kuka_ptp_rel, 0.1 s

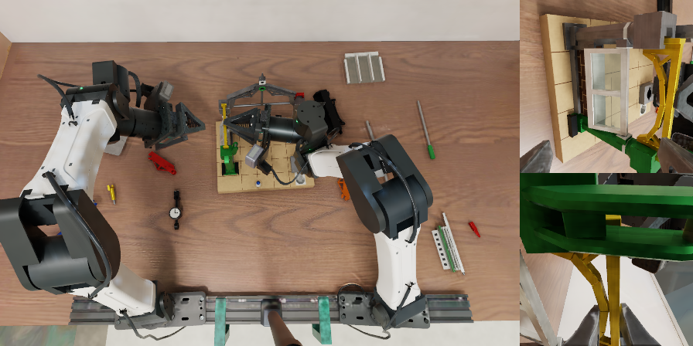R joints 28 130 65 69 -58 -84, 404 98 150, 11 99 4, 3 -4 100, 12. L joints 5 105 82 -58 45 -3, 383 184 153, 21 -68 -70, 5 -71 70, 66. Camera 62 32 784, 33 -1 -94, 0 -100 0

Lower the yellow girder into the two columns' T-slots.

R: PTP_REL {A1 -0.08, A2 -0.38, A3 -0.14, A4 -0.16, A5 -0.25, A6 0.49}
R: GRIP(0.0)
L: GRIP(66.1)
